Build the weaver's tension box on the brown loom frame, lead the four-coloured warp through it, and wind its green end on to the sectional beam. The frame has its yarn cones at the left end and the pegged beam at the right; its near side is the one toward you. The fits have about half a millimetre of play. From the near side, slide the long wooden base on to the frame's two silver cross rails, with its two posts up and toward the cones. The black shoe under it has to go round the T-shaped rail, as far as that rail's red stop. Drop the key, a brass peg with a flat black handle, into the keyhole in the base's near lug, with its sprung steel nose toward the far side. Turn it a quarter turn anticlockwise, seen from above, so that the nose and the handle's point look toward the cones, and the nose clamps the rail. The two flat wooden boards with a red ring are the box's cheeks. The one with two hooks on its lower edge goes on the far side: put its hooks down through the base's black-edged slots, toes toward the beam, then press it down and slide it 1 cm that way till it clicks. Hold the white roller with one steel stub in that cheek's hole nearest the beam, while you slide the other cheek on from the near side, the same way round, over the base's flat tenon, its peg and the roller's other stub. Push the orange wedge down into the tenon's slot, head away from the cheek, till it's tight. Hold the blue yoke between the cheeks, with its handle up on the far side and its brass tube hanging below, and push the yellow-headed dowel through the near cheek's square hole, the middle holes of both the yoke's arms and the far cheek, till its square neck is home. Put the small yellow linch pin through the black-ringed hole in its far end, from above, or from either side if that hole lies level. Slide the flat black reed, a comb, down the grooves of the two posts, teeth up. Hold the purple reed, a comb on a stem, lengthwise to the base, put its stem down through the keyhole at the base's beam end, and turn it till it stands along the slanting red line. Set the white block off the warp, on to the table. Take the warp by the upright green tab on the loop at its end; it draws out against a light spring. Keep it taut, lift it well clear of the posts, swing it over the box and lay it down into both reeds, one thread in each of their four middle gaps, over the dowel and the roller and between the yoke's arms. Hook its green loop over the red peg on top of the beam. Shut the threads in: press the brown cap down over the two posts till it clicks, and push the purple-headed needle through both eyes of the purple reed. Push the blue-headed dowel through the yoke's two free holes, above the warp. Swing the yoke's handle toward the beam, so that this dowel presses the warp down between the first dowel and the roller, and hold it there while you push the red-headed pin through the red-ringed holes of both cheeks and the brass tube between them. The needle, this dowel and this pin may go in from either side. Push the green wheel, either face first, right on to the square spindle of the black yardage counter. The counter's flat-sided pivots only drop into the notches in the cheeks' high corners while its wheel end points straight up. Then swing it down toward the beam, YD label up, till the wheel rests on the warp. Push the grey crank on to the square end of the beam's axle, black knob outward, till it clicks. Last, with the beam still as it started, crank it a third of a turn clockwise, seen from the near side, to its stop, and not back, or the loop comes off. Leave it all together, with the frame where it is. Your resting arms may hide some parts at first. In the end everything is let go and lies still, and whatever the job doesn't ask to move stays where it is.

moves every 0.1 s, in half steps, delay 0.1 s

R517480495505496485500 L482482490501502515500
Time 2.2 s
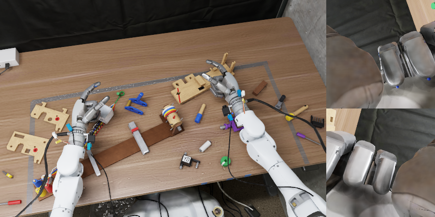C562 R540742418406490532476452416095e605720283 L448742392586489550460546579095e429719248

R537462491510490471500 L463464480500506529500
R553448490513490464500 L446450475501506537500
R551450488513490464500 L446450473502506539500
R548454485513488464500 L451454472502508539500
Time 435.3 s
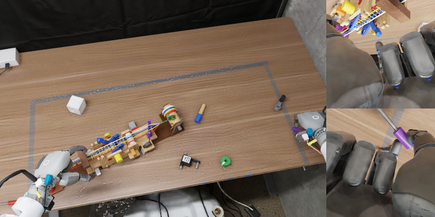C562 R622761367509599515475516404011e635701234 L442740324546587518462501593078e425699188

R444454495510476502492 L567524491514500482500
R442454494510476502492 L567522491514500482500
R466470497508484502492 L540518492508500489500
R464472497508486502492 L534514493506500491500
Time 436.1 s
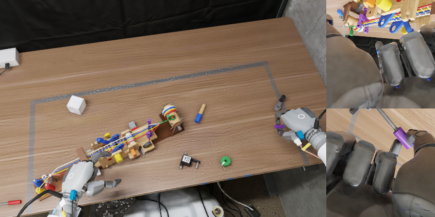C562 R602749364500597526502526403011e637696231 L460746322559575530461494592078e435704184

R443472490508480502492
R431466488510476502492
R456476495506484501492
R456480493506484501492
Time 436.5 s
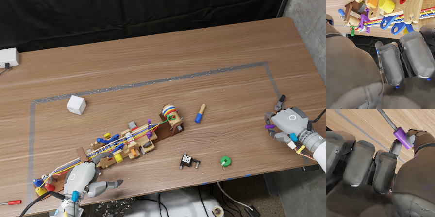C562 R591744361495595530514530406011e638696231 L460746322559574531461493592078e436704183

R443476490508480502492e499504506
R429472488509478504492e498506508
R450478494507486504492
R451482492506484501492
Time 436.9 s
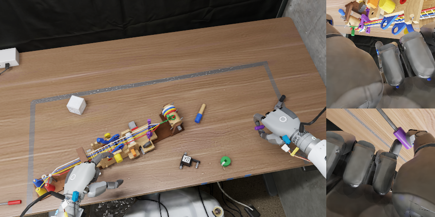C562 R581741359490594533524534409011e638696233 L460746322559574531461493592078e436704183

R437482489508480502492
R425478487510476502492
R449484492506484501492
R449486490506484501492
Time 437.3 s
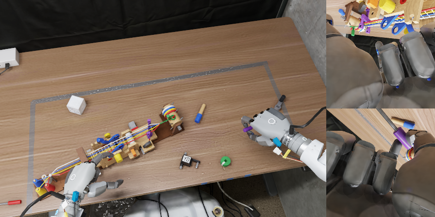C562 R570739356485593535536538415011e639696235 L460746322559574531461493592078e436704183

R437486487507480504492
R424484483507476504492
R449488490506484501492
R449488490506484501492
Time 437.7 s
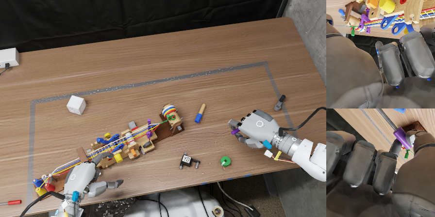C562 R559737353480591536546541421011e639696240 L460746322559574531461493592078e436704183

R435490487508480502492
R422488482508476502492
R447490489505484503492
R449492490505484503492
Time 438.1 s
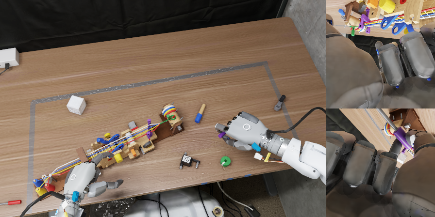C562 R547736350474590536555544429011e640696245 L460746322559574531461493592078e436704183

R438496485506480501492
R424494481506474501492
R449494490506482501492
R451496492506484501492
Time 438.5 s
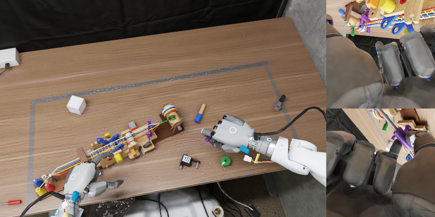C562 R536736347469588535563547438011e639697253 L460746322559574531461493592078e436704183

R438500485506480501492
R424500481506474501492
R449498488504482501492
R451500490506482499492
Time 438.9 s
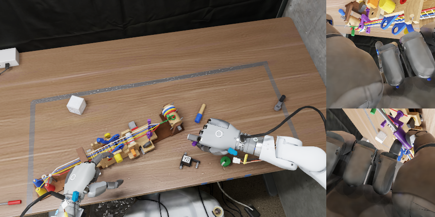C562 R525737343465587533571548449011e637698262 L460746322559574531461493592078e436704183

R437506487506478499492
R424506481506474501492
R451498492504484501492
R453502492504484501492
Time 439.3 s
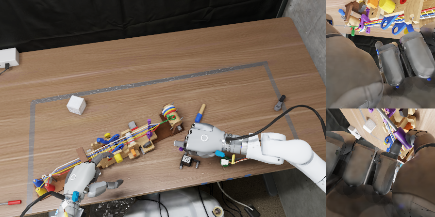C562 R514739340461587530578549460011e633702271 L460746322559574531461493592078e436704183

R441512488504478499492
R430512482504474501492
R431514486506472499492
R431518486504470499492
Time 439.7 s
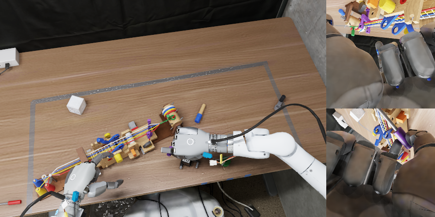C562 R503744337458587526584548475011e626707280 L460746322559574531461493592078e436704183

R437516487502474498492
R443520490504476499492
R451522492505476497492
R457520491502480498492
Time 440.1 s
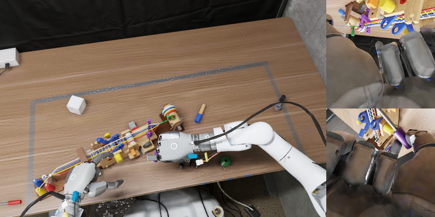C562 R492750333456588520588546492011e615710290 L460746322559574531461493592078e436704183

R464512497502484498492
R479514504500490500492
R489514512
R495514513
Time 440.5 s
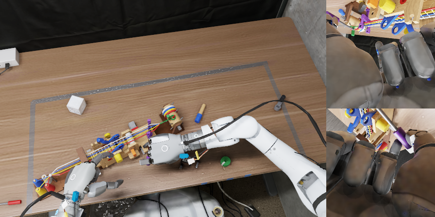C562 R488754334456588518589545498011e609711296 L460746322559574531461493592078e436704183

R496510509
R496508507500498500492e495492513
R496508509e495492513
R498508512
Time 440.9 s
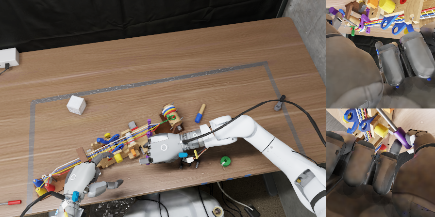C562 R488757335456588517589545499011e608711297 L460746322559574531461493592078e436704183

R498508510
R497502505
R497496504
R497494504
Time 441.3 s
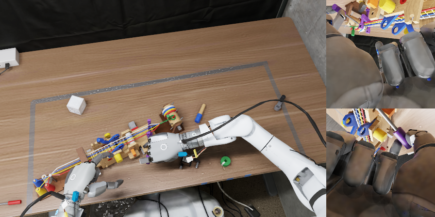C562 R488758336456588517589545499011e607710298 L460746322559574531461493592078e436704183

R497494504
R498494502
R498494502
R500496502
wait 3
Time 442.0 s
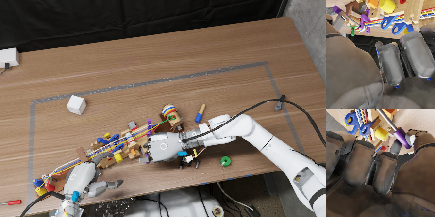C562 R487758336456588517589545499011e607710299 L460746322559574531461493592078e436704183

hold
R499500504498498500492
R500500510496498499492
R498500508
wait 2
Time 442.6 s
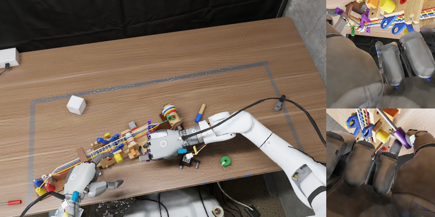C562 R487758338456588516589545499011e606710300 L460746322559574531461493592078e436704183

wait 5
R501500504500502500492
R501500506
R502500509
R502500511
R499498514
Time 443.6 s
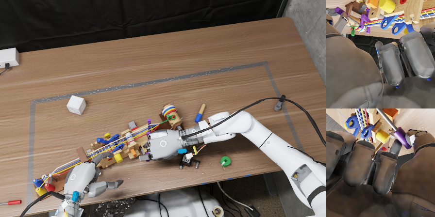C562 R487758338456588515589545498011e605710301 L460746322559574531461493592078e436704183

R499498516
R501500515
R501500515
R501500515
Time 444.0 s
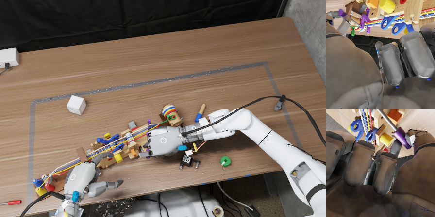C562 R487758341456588515589545498011e604709302 L460746322559574531461493592078e436704183

R499500514
R499500514
R501500515
R501500515
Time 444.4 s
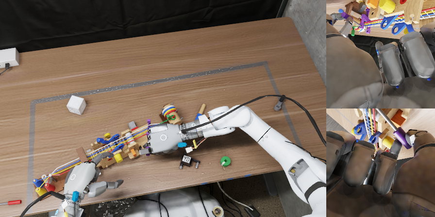C562 R487758344456588515589545498011e603708304 L460746322559574531461493592078e436704183

R501500515
R499498514
R499498514
R499500514
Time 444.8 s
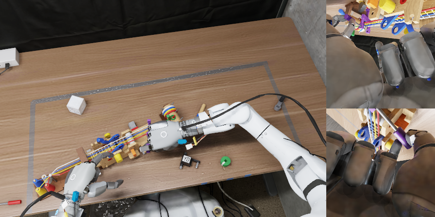C562 R488758346456588515589545498010e602707305 L460746322559574531461493592078e436704183

R501500516
R501500515
R501498515
R499500514
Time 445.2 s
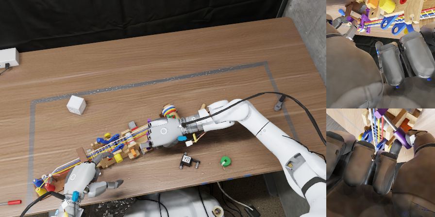C562 R488758349456588515589545498010e601706307 L460746322559574531461493592078e436704183

R500500512
R500500510
R500500508
R500498508
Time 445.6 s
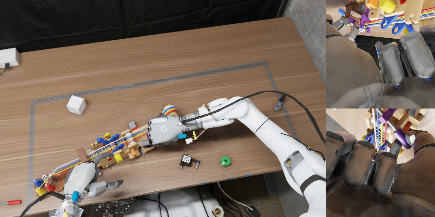C562 R488758351456588516589545498010e600705308 L460746322559574531461493592078e436704183

R500498510
R499500514
R499500514
R500498510
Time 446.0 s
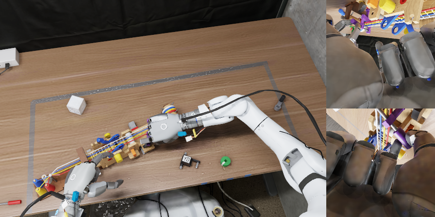C562 R488758353456588515589545498010e599705310 L460746322559574531461493592078e436704183

R500500508
R500500508
R500500508e505490507
R500500508e505490507
